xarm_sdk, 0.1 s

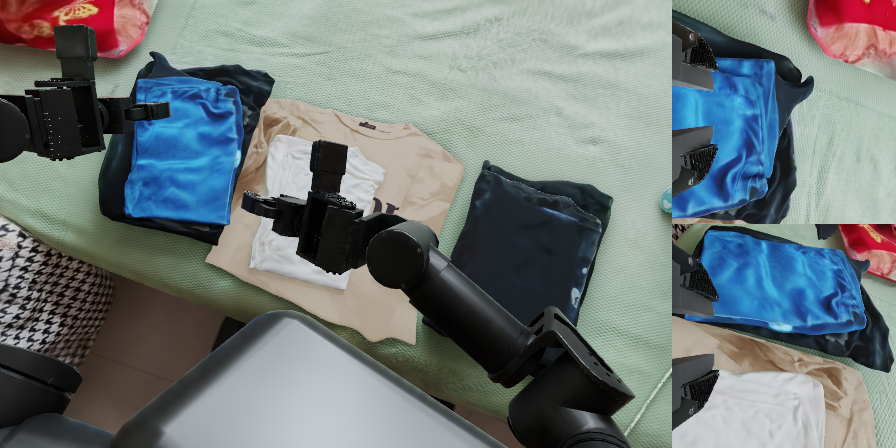R 334 219 108, 24 65 -72, 32 -75 -58, 34. L 422 473 134, 51 4 -86, 25 -96 11, 34. Camera 158 23 935, 21 7 -98, 32 -95 0
right.set_servo_cartesian([334.4, 219.0, 107.5, -141.4, -22.6, 5.8])
right.set_gripper_position(355)
left.set_servo_cartesian([422.3, 473.2, 133.6, 172.8, -30.2, 18.5])
left.set_gripper_position(351)

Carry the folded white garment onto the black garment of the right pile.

right.set_servo_cartesian([352.4, 179.2, 111.6, -146.5, -23.9, 3.8])
right.set_gripper_position(360)
left.set_servo_cartesian([377.1, 424.5, 134.2, 172.8, -30.2, 15.9])
left.set_gripper_position(358)
